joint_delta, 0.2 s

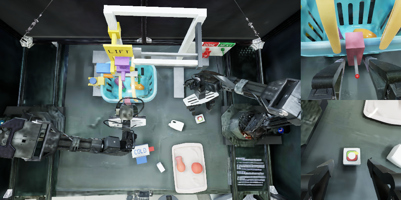R joints -38 10 39 21 74 23, 61 -266 58, -58 -19 -79, -31 95 0, 59. L joints -12 26 15 57 77 -130, 88 70 95, 83 0 -55, 0 -100 0, 32. Camera 1 -1 899, 14 -3 -99, 0 -100 3

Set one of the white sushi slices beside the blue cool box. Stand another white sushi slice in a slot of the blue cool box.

R500500500500500500501 L470489479477533511499
